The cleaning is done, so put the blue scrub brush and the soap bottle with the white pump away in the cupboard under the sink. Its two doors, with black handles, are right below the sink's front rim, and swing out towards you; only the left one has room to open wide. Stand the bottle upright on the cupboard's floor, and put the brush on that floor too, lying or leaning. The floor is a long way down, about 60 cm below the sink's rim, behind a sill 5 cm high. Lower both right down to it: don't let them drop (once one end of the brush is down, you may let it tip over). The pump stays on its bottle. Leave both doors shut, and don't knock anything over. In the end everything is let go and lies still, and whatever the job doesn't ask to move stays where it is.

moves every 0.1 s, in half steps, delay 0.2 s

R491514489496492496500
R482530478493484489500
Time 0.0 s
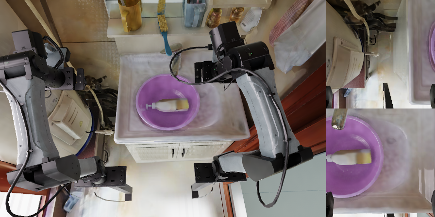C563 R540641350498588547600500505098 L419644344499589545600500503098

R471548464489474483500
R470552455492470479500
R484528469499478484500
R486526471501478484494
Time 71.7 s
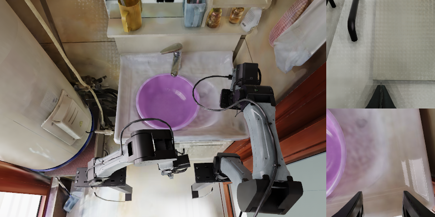C563 R562671342506590544599499488040 L503757317498581559400499499000

L485516531505498508500
L486516525505498508500
L487516517505498508500
L487516511505498508500
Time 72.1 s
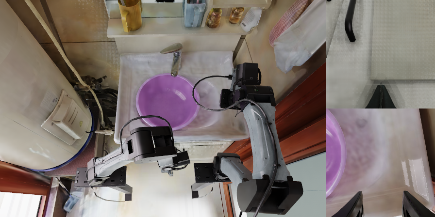C563 R562671342506590544599499488040 L503757320497580559400498498000

L485516511504498506500
L485516511504498506500
L483516511503498508500
L485512509504498506500
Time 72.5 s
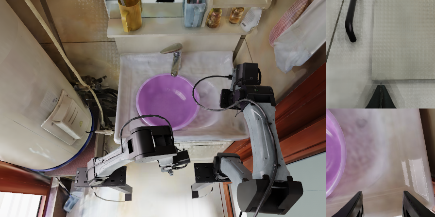C563 R562671342506590544599499488040 L503757320497580560400498498000

L493506507
L495500508
L497500508
L498498506
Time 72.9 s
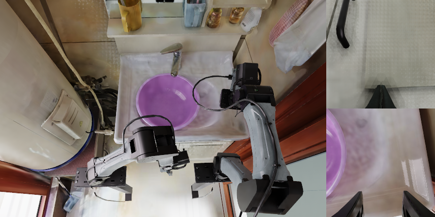C563 R562671342506590544599499488040 L501759320495580560400495498000

L498498506
L500498506
L500498506
L500498506
L500496506
L500496506
L500496506
L497492488
L496488474
L496486470
L499484462
L504486456
L506488452494504496500
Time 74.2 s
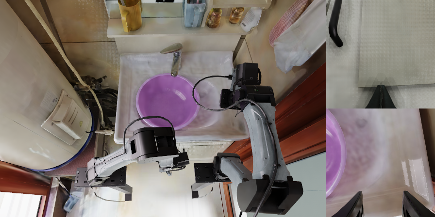C563 R562671342506590544599499488040 L499758320492577563400494495000

L508488454492504495500
L506486454492502495500
L508484454493502493500
L512484455493502491500
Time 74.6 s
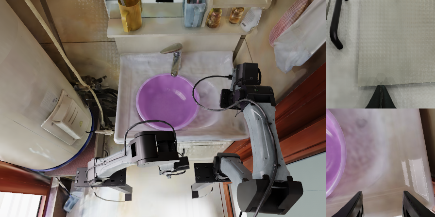C563 R562671342506590544599499488040 L498758316491577564400492495000

L511484459493504491500
L509488465493504493500
L507488468492504495500
L504490472490504495500
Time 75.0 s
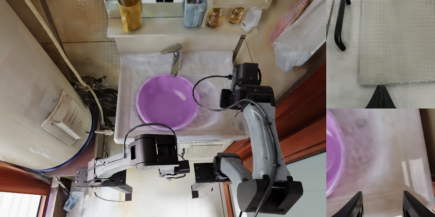C563 R562671342506590544599499488040 L499757314492576564400494495000

L506490472490504495500
L504490472490504495500
L504490472490504495500
L506494474490504495500
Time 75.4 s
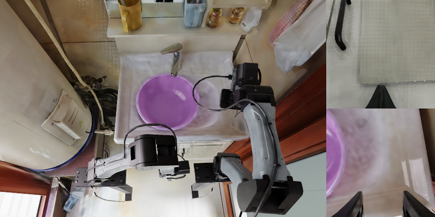C563 R562671342506590544599499488040 L499756314492576564400494495000

L504502480492502497500
L497504488
L496504494
hold
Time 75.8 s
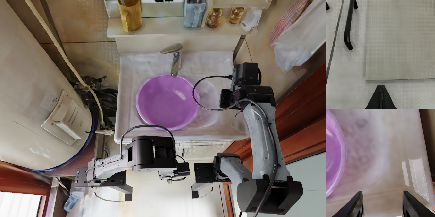C563 R562671342506590544599499488040 L500755311495578562400496497000

hold
hold
hold
hold
